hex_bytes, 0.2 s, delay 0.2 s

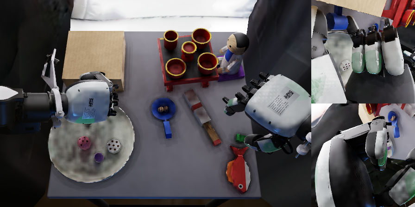R 173 573 215, -69 69 -20, 55 33 -76, 50, tips 36 108 76, 38 33 83, 11 74 12, 24 73 -4, 37 72 -19. L -147 666 331, 0 98 17, 100 0 -1, 34, tips 50 -104 60, 49 -45 64, 29 -76 1, 46 -71 -7, 57 -73 -27. Camera 702, 0 91 41, 100 0 0

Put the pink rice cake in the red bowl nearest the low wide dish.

8008008008008008006748008008008008008008008008008008008008008008007FF8017928087FD7FF8EF800800800800800800800800800800800800800800800
